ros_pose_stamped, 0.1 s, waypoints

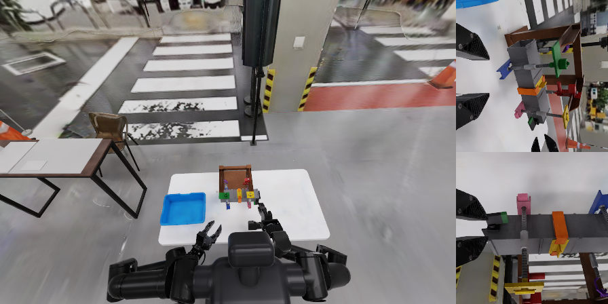R 442 -142 198, 83 14 -54, 55 -2 84, 21. L 325 144 206, 81 -47 -34, -50 -87 0, 44. Camera -84 47 1376, 65 1 -76, -2 -100 -3
right_pose: {position: {x: 0.4423, y: -0.1422, z: 0.1984}, orientation: {x: 0.605, y: 0.635, z: 0.383, w: 0.290}}
right_gripper: {position: 0.0208}
left_pose: {position: {x: 0.3255, y: 0.1442, z: 0.2061}, orientation: {x: 0.792, y: -0.210, z: 0.554, w: 0.150}}
left_gripper: {position: 0.0436}

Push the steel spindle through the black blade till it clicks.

right_pose: {position: {x: 0.4339, y: -0.1423, z: 0.1852}, orientation: {x: 0.590, y: 0.625, z: 0.394, w: 0.325}}
left_pose: {position: {x: 0.3248, y: 0.1448, z: 0.2071}, orientation: {x: 0.794, y: -0.208, z: 0.551, w: 0.147}}
left_gripper: {position: 0.0444}
